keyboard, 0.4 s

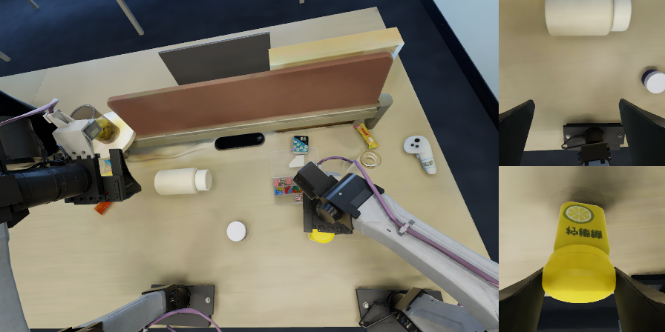R 110 613 46, -1 100 1, 100 1 -7, 63. L -364 397 126, 0 88 47, 100 0 0, 87. Camera 715, -14 92 37, 99 15 0

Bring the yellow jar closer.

R> d1 f9 w1 x15
